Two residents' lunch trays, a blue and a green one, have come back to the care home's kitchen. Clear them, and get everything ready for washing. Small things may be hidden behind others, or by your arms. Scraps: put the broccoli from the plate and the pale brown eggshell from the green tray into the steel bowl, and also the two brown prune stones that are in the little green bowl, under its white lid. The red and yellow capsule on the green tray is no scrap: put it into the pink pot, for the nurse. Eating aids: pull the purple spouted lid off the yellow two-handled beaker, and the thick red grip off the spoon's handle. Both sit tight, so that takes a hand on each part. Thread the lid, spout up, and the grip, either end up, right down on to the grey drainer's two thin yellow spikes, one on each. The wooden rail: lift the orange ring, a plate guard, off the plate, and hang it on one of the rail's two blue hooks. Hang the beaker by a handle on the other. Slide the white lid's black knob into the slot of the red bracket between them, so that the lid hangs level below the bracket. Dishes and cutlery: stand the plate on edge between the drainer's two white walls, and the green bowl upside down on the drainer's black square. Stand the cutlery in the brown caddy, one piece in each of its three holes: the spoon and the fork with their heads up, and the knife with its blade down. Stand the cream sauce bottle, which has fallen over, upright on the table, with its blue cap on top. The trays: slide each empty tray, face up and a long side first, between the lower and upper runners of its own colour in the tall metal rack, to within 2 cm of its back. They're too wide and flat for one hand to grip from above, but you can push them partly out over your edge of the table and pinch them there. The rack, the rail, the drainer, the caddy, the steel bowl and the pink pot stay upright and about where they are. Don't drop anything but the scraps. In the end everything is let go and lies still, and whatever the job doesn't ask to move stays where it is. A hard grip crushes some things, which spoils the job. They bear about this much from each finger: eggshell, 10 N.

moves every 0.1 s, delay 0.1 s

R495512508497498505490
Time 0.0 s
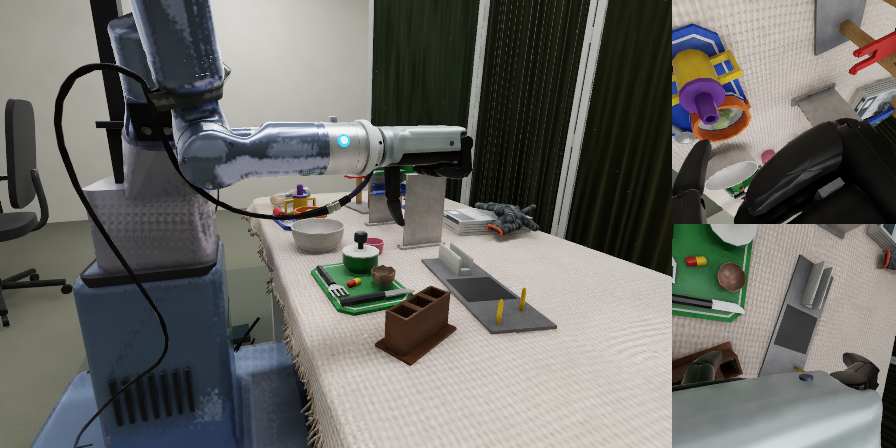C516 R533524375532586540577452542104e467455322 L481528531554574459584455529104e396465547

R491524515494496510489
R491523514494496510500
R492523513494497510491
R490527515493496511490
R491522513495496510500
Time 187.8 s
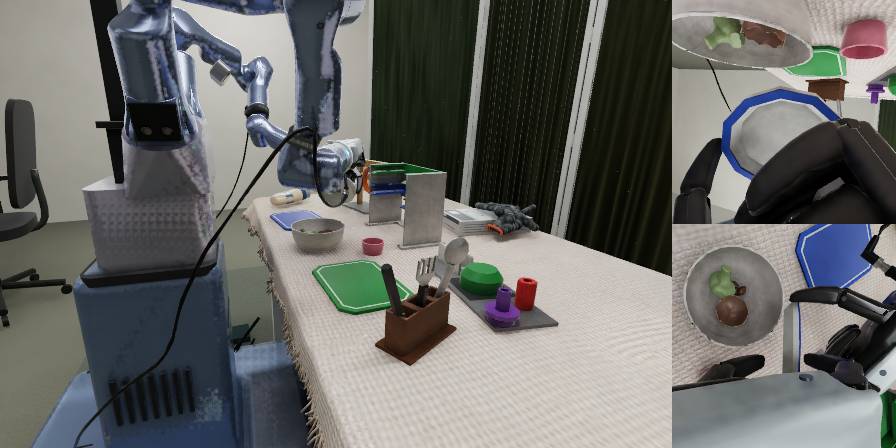C516 R501534452495586550504450586035e495467361 L500537458495535406600509499090e443465535

R499506504500500499500
R498506504
R498504503500499500462
R499501501500499500462
R498500501501499500493
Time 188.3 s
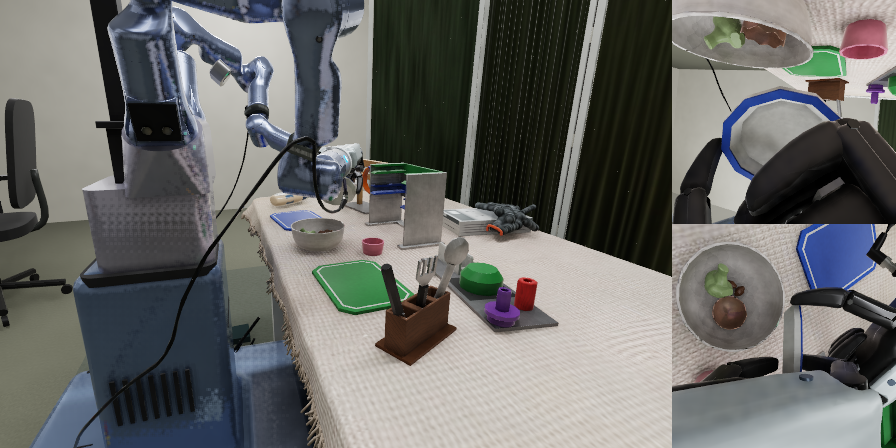C516 R501536453496586550504450587003e495469362 L500537458496535406600509499090e443465535

R498500501
R498499501
R498499501
R498500501
R498499501
R498499501
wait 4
L500500500500500499518
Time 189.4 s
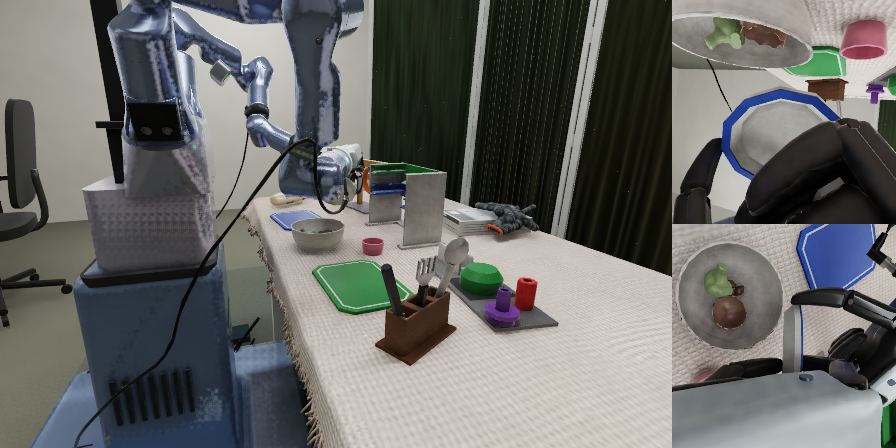C516 R501536453496586550503450586003e495469362 L500538458496535406600509499090e443465535

L500500500500500499518
L500500500500500500509
R503501499
R503501498
R503501498
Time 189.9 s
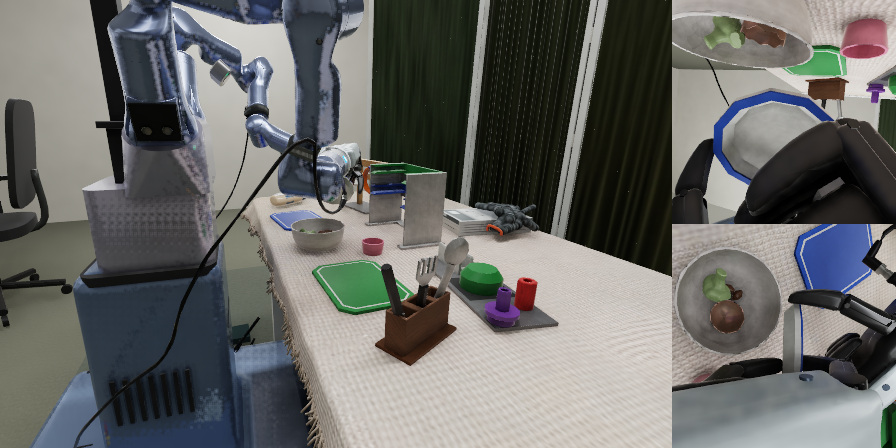C516 R500535454495586551503449586003e495467360 L500537458496535406600509499099e442463536

R503501499
R507490490498503500500 L501495514
R509478481498505501500 L501490527
R515486481497510503500 L498493535504502499500
R519500485495514504500 L494498535508505499500
R516504489496512504500 L495501529507505499500
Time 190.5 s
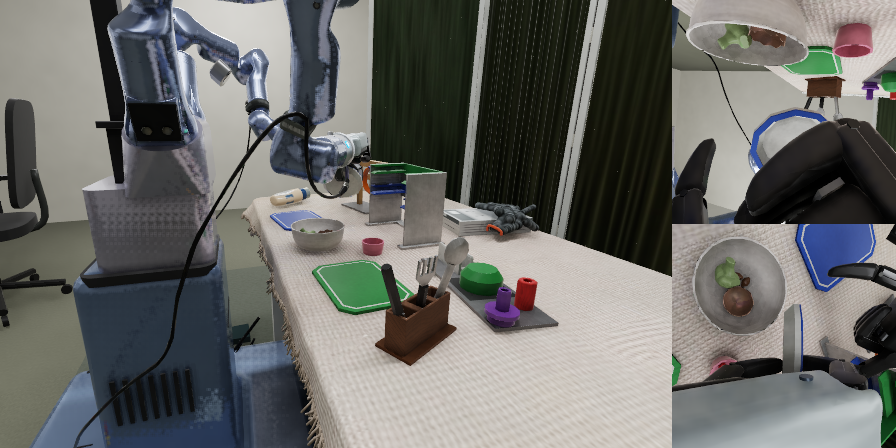C516 R507531446500589547518454587003e495462356 L500534472493539408600508496099e438456540

R516503490496511503500 L493504528509506499496
R520505488495513503500 L489507531513509499500
R516504490496511504500 L492506527510507499500
R516505489496512504500 L492506526510508499500
R519505488495514504500 L489508530512509499500
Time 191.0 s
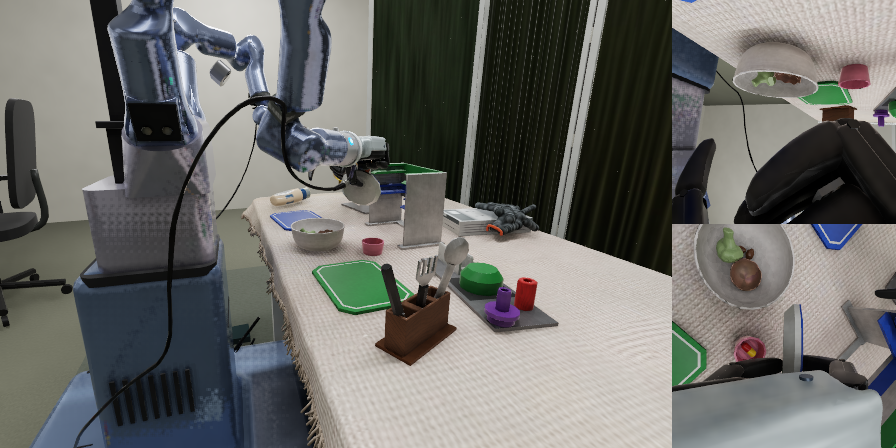C516 R515532442505592540536461585003e494460353 L496536484484553417599508486099e435448542

R516504490496511504500 L493507527511507499500
R516504490497511503500 L492506525511507499495
R519505488495514503500 L490506530512509499495
R515504491497512504500 L492506527510507499500
R515503492497511504500 L492506526511508499500
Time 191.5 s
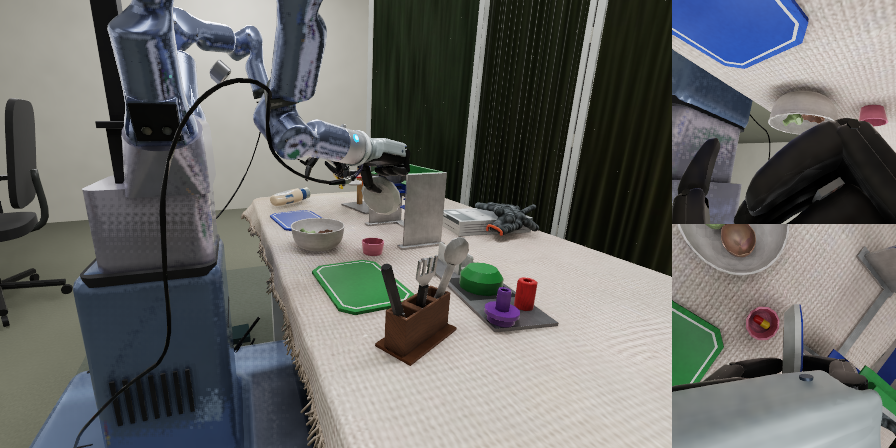C516 R524535436507595531556470577003e494459353 L492539499475568431596510475094e434442543

R520504489495513503500 L490506529512509499500
R516503492497511503500 L493505527510507499500
R516503491497512503500 L492505526510507499493
R518505489496514504500 L490506530512509499493
R515503492497511503500 L492505526510507499500
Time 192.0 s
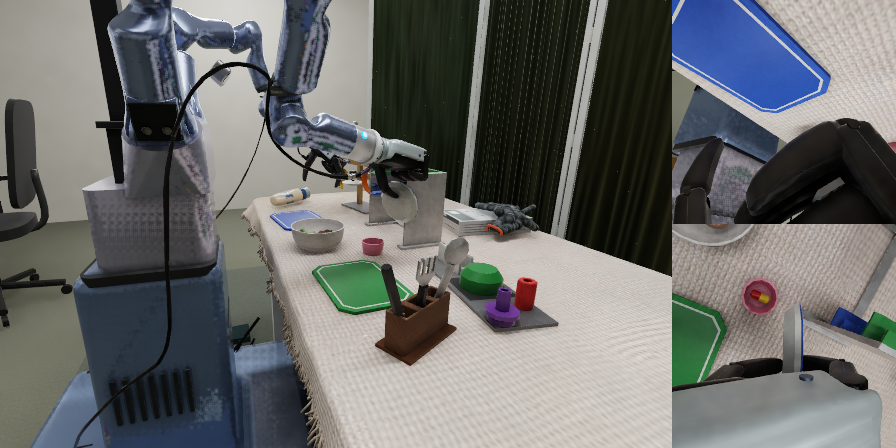C516 R533537430508597522574480564003e496458357 L488542513468581450592514464087e434438542

R516504491496511503500 L492505525510508499500
R520505489495514504500 L491506530512509499500
R516503491497511503500 L492506527510507500500
R515503492497511503500 L491505525509507500494
R519505489495514503500 L490506529511509499494
